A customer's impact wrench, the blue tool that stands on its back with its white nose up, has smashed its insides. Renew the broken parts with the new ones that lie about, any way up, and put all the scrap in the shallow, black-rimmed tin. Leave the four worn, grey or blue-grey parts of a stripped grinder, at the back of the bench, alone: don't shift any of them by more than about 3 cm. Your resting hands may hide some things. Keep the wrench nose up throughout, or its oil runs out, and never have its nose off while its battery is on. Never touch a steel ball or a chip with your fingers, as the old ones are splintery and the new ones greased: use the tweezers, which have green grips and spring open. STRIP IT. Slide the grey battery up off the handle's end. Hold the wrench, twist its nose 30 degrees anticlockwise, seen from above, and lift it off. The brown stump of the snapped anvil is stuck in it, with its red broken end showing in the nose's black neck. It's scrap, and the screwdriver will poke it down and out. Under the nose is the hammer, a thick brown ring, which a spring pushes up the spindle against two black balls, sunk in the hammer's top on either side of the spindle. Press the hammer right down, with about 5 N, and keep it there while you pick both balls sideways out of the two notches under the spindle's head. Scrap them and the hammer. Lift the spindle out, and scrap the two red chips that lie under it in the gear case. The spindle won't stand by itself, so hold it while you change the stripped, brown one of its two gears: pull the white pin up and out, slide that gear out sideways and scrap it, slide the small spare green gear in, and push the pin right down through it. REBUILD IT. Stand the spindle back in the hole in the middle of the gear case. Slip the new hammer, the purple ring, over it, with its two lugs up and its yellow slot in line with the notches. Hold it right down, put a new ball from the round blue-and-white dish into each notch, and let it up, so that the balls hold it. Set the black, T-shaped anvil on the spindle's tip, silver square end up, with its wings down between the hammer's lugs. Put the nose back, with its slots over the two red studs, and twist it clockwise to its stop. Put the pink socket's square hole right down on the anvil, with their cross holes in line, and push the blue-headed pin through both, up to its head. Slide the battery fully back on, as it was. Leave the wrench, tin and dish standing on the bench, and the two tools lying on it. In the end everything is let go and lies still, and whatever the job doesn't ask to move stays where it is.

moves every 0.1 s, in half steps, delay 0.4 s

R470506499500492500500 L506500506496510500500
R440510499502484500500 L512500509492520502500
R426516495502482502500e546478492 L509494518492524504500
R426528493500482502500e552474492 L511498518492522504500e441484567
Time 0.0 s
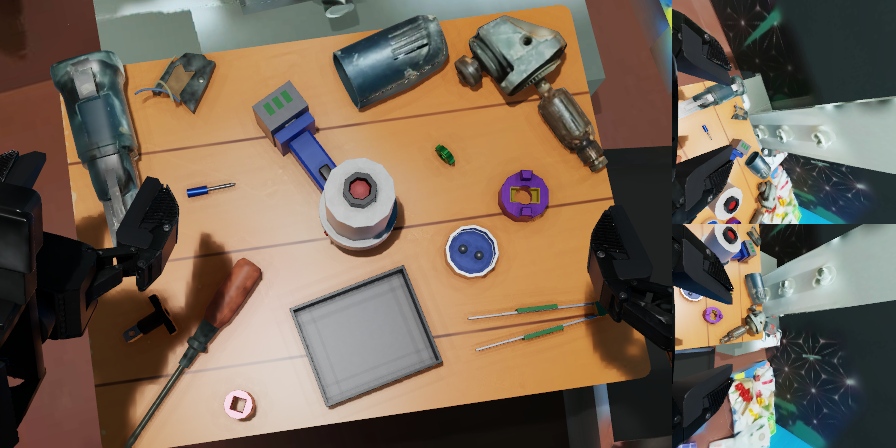C579 R566687293492556583600499510083e585679173 L453689299515557581598503479083e422679183

R430538495498482502500 L509504518492522504500e430472557
R430542495500482502500 L509510516492522504500
R448530494500486502500 L507506512494516504500
R448534492498486502500 L510506510494516504500e445464532
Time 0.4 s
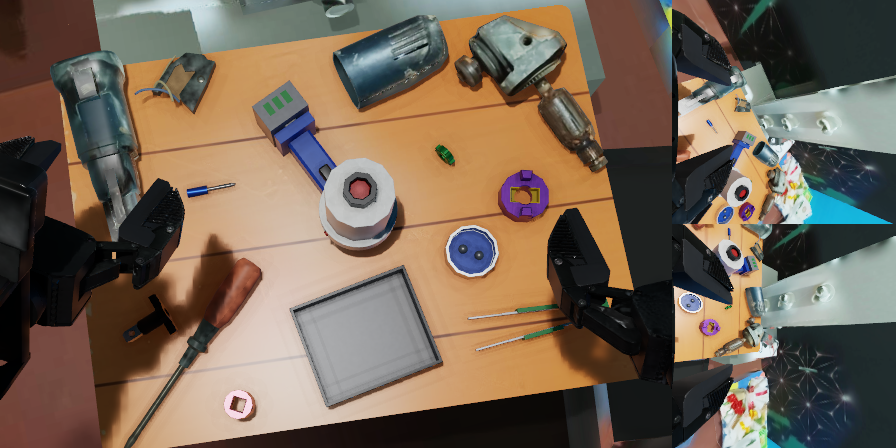C579 R557688294486554583598499517083e590677172 L455690300524562575595502467083e419680191

R442536499500484500500 L513510511492520504500e430448537
R430542497500482500500 L511516512492522506500
R450530496500486500500 L508510508494516504500
R450530496500486502500e515498519 L508510508494516504500
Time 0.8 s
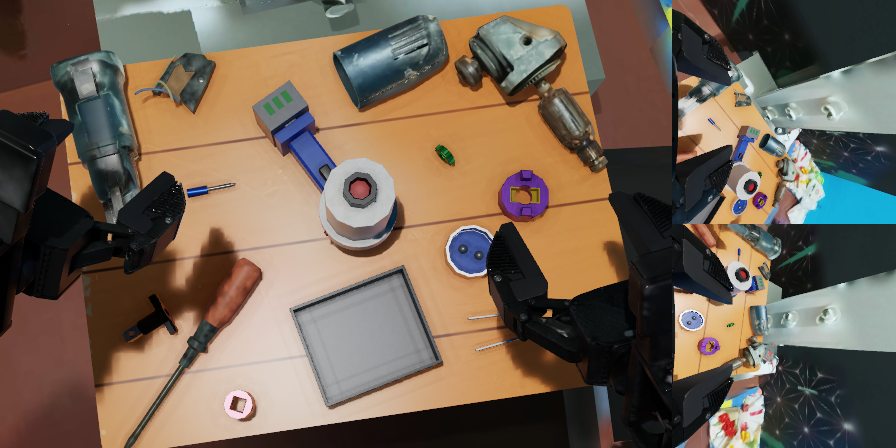C579 R544694293476553581596500528083e596673172 L457691303532566568589503455083e408675201

R444534502502486502500 L510512510494520504500e446436540
R434544499500482502500 L509514514494522506500e442426547
R452532498500486500500 L504514506494516506500
R456532500500488500500 L506512508494516506500
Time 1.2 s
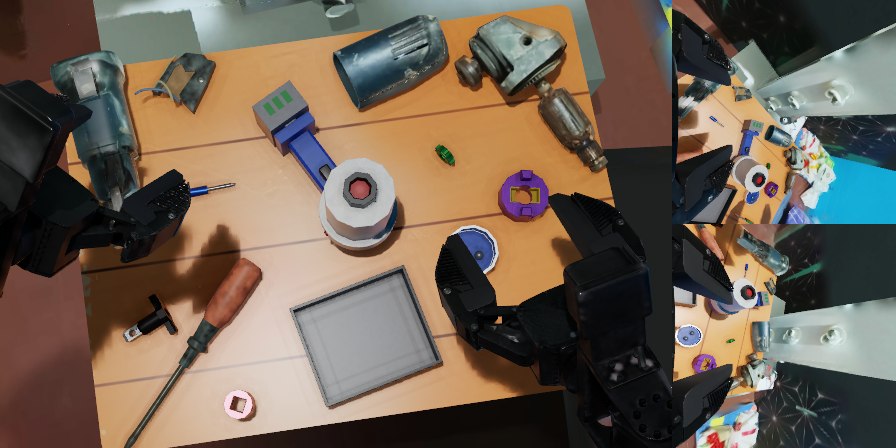C579 R532701293467552579592500539083e599673176 L460694305540571559581502442083e396665208

R446536504502486500500 L512512509494520506500
R436546503502482500500 L509514516494522508500e484454551
R454532502500486502500 L506510510496516506500e488464539
R458534506500488502500 L507514512494522510494
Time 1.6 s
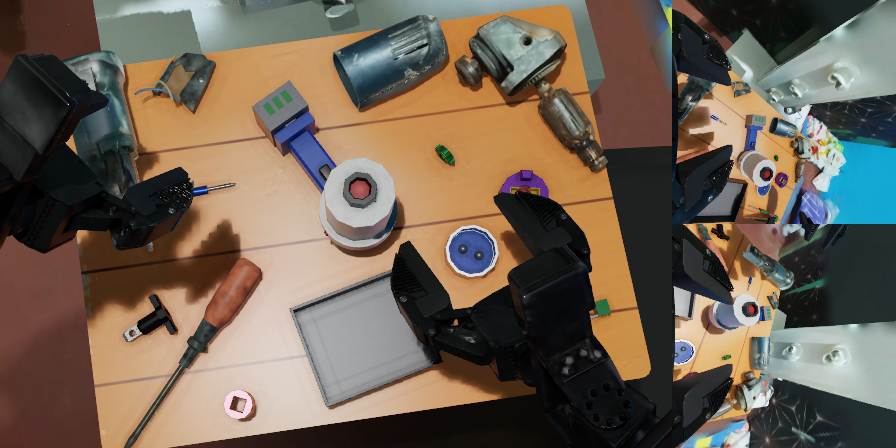C579 R522708293459551575588500548082e600674181 L462696306545574550573502431083e388655215

R451538514502486500500 L517520513493532512494
R464530508500490500500 L517522521493536514492
R488512505 L519522521493536514494
L519522521495536514494
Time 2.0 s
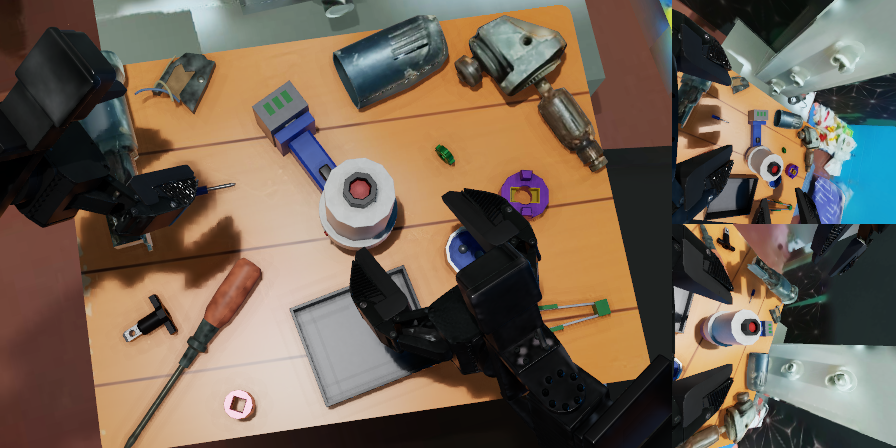C579 R512714294451550572583500556082e598676186 L464699308548578540562502422082e386648224

L519522521497536516500
L517524519497536516500
L519524519497538516500
L517526519499536516495
